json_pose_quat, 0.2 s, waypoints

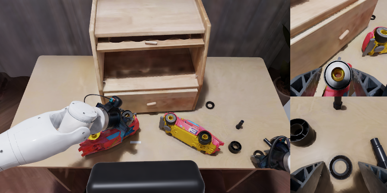R 307 -461 13, 49 17 -85, 33 -94 0, 58. L 426 57 130, 51 -48 -72, -69 -72 0, 45. Camera -4 2 853, 58 -2 -81, -2 -100 1
{"right": {"position": [0.307, -0.461, 0.013], "rotation": [0.046, -0.949, -0.162, -0.268], "gripper": 0.058}, "left": {"position": [0.426, 0.057, 0.130], "rotation": [0.141, 0.860, -0.344, 0.350], "gripper": 0.045}}

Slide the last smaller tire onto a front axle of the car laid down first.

{"right": {"gripper": 0.059}, "left": {"position": [0.427, 0.056, 0.127], "gripper": 0.000}}
